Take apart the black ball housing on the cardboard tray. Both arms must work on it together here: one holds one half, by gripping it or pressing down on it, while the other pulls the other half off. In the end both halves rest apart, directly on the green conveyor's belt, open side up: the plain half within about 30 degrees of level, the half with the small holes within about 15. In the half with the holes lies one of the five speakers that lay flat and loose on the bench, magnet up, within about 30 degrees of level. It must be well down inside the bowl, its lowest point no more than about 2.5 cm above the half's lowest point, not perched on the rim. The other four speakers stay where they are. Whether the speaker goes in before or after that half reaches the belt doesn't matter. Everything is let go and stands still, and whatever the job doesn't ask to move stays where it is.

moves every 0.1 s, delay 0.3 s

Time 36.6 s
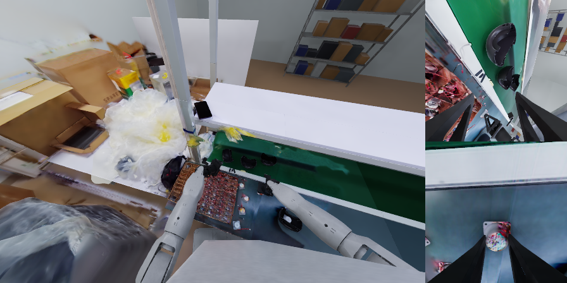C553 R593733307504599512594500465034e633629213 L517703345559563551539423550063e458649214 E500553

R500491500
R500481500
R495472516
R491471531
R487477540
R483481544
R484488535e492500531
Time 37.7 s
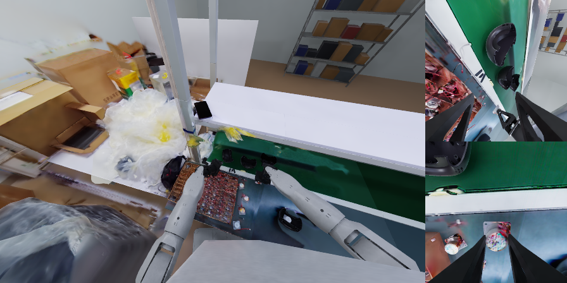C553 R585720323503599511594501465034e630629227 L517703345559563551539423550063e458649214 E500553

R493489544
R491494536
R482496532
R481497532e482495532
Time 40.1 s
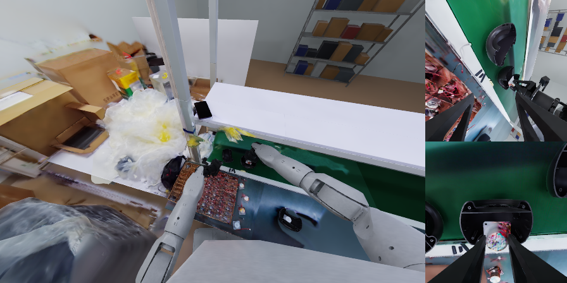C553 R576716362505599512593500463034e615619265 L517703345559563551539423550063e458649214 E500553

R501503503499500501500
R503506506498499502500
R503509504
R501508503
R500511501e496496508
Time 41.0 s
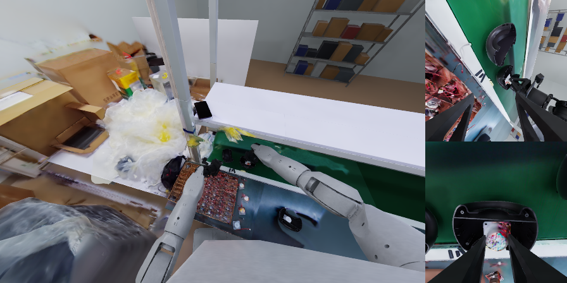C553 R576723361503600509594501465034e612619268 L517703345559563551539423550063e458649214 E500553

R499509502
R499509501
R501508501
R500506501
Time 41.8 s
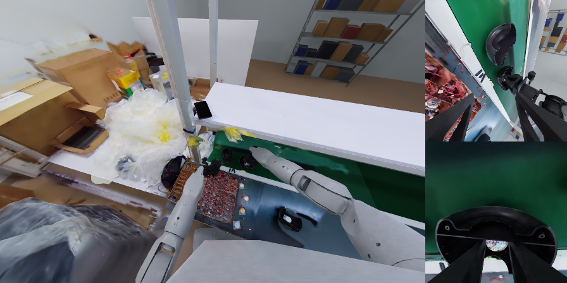C553 R576730362502599510593502463034e607620270 L517703345559563551539423550063e458649214 E500553

R500498503
R500498502
hold
R501499501500501500514
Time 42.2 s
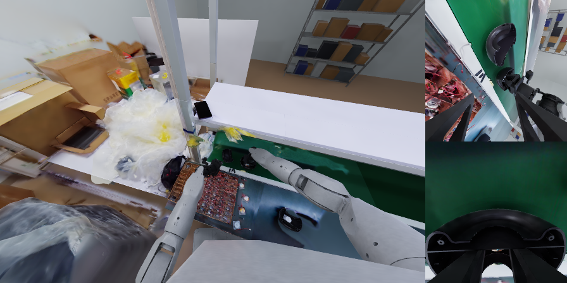C553 R577732362503599510593501464034e606620271 L517703345559563551539423550063e458649214 E500553

R500499501500500500510
R500500500500500500506
hold
hold
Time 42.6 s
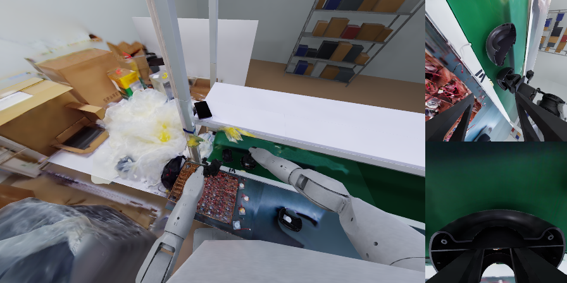C553 R576732363503599510593501464044e606619271 L517703345559563551539423550063e458649214 E500553

hold
R501492500
R501483500
R499468501
R506459501
R503460486507500497500
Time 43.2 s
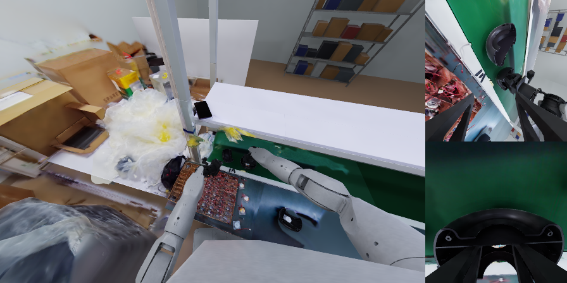C553 R574729363502599510593502464044e609618271 L517703345559563551539423550063e458649214 E500553

R497465470513500494500
R495481471510500496500e535498473
R499499474503499498500e518501482
R506505489
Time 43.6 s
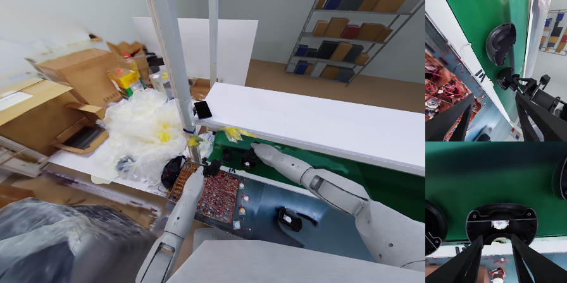C553 R574711363505598519593502463044e619616267 L517703345559563551539423550063e458649214 E500553

R504501499
R501497504
R501498503
hold
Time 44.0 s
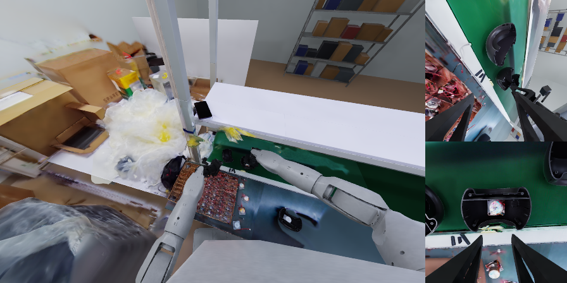C553 R574713354507598520593501464044e625616261 L517703345559563551539423550063e458649214 E500553

hold
hold
hold
hold
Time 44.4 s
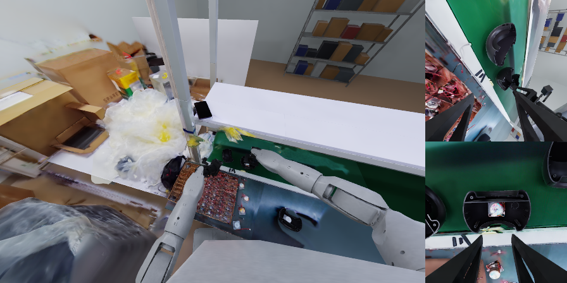C553 R574712355507598521593501464044e625616261 L517703345559563551539423550063e458649214 E500553

hold
hold
hold
hold
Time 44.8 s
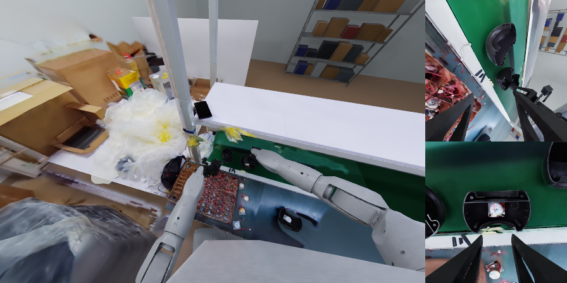C553 R574712355507598521593501464044e625616261 L517703345559563551539423550063e458649214 E500553

hold
hold
hold
hold
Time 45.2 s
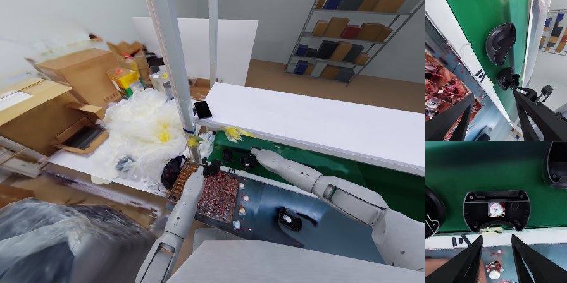C553 R574712355507598521593501464044e625616261 L517703345559563551539423550063e458649214 E500553

done
